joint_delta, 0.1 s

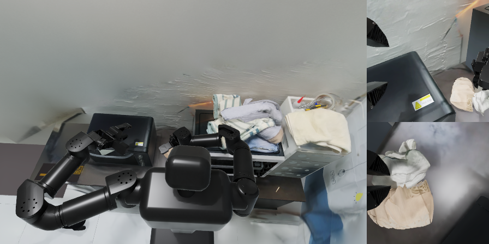R joints 106 -171 -75 -94 1 51 62, 380 63 143, 3 2 -100, 80 59 4, 15. L joints -72 119 -77 -137 -5 -11 -31, 368 340 423, 63 -33 -70, -57 40 -71, 54. Camera -170 19 1421, 52 1 -85, 4 -100 2

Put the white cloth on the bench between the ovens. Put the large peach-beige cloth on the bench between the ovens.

R502501499500500504499540 L500500500500500500500501
